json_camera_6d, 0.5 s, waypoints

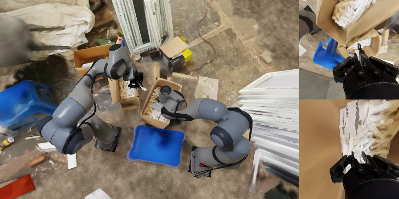R 117 43 1387, 5 30 95, -91 -38 16, 36. L -59 -85 1131, 33 52 78, 63 -74 23, 14. Camera 1444, 0 -28 -96
{"right": {"position": [0.117, 0.043, 1.387], "rotation": [-0.410, 0.877, -0.250, -0.911, -0.379, 0.165], "gripper": 0.036}, "left": {"position": [-0.059, -0.085, 1.131], "rotation": [-0.704, -0.414, 0.577, 0.626, -0.745, 0.230], "gripper": 0.014}}

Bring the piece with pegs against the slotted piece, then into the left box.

{"right": {"position": [0.115, 0.046, 1.406], "rotation": [-0.411, 0.876, -0.253, -0.910, -0.380, 0.163], "gripper": 0.037}, "left": {"position": [-0.059, -0.085, 1.131], "rotation": [-0.704, -0.414, 0.577, 0.626, -0.745, 0.230], "gripper": 0.000}}
